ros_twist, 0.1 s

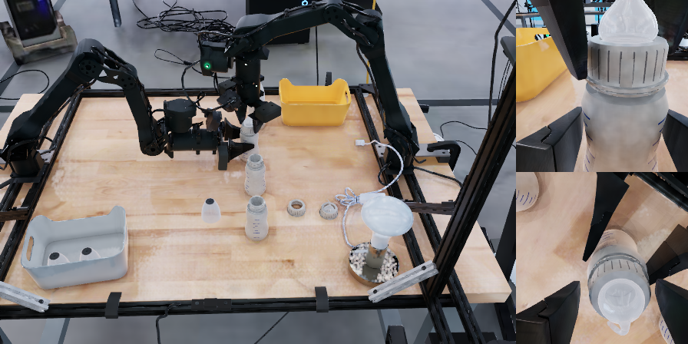R 70 -87 108, -1 -1 -100, 75 66 -1, 49. L 70 -84 59, 12 -99 -11, -99 -12 0, 46. Camera -873 -73 813, 74 -3 -68, -3 -100 1

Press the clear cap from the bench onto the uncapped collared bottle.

right_twist: {linear: {x: 0.003, y: 0.013, z: 0.111}, angular: {x: 0.04, y: -0.01, z: -0.01}}
right_gripper: {position: 0.050}
left_twist: {linear: {x: 0.000, y: 0.000, z: 0.000}, angular: {x: 0.00, y: 0.00, z: 0.00}}
left_gripper: {position: 0.001}
